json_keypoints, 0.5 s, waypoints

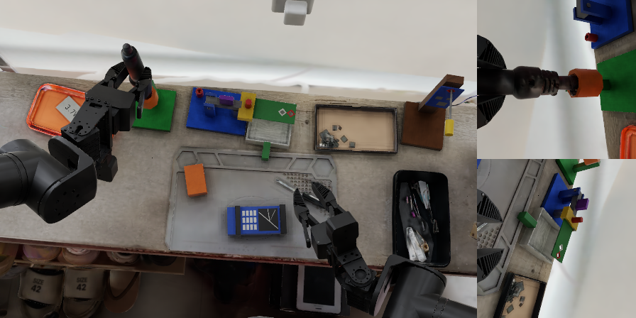R 375 -85 84, 81 36 -46, 41 -91 0, 29. L 572 259 215, 83 -20 -52, 24 97 0, 30. Camera 155 48 1155, 26 1 -97, 4 -100 0
{"right": {"points": [277.9, -128.4, 140.3, 364.7, -62.3, 84.5, 384.9, -107.4, 84.5]}, "left": {"points": [472.5, 282.5, 278.2, 578.0, 283.0, 215.5, 566.0, 234.0, 215.3]}}

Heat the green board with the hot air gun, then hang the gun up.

{"right": {"points": [278.0, -128.4, 140.2, 364.6, -61.7, 84.5, 385.4, -108.1, 84.4]}, "left": {"points": [471.4, 283.3, 258.0, 573.1, 269.2, 194.9, 568.4, 249.8, 194.9]}}
